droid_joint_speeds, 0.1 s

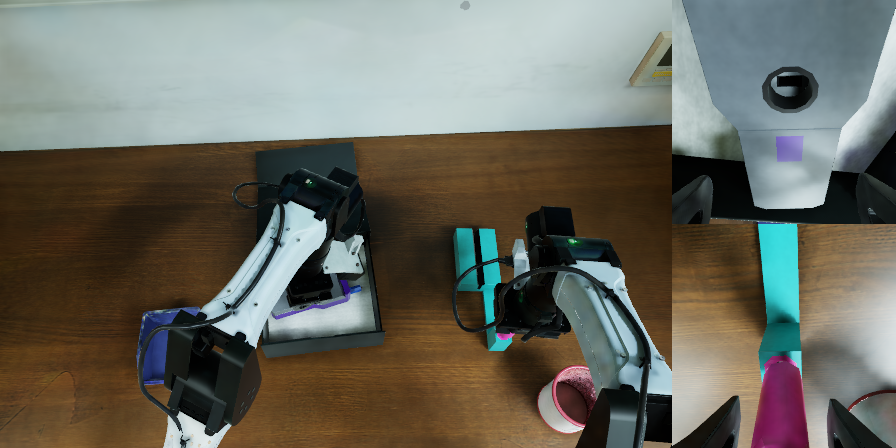R joints -6 102 74 -63 -2 1, 318 -280 100, 0 4 -100, -13 -99 -4, 42. L joints -30 143 138 -95 -10 43, 398 62 98, -8 24 -97, -96 -27 2, 67. Camera 60 -7 941, 47 0 -88, -3 -100 -1

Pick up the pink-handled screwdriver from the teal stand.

[0.00, 0.00, -0.01, 0.01, 0.00, 0.02, 0.59, 0.00, 0.00, 0.00, 0.00, 0.00, 0.00, 0.36]
